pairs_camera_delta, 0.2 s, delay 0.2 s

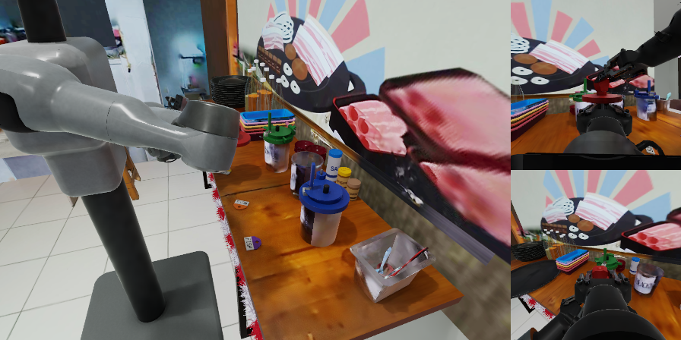R -82 -162 930, 69 -6 73, 69 39 -61, 48. L -87 -107 967, 100 -8 -5, 0 53 -85, 10. Camera 590, -1 -85 -53

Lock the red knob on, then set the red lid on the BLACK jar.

R: position x=+0 y=-1 z=+2 rotation rx=+0.1 ry=+1.9 rz=+1.4 grip=-44 | L: position x=+0 y=+0 z=+1 rotation rx=+0.0 ry=-0.2 rz=-0.1 grip=-10
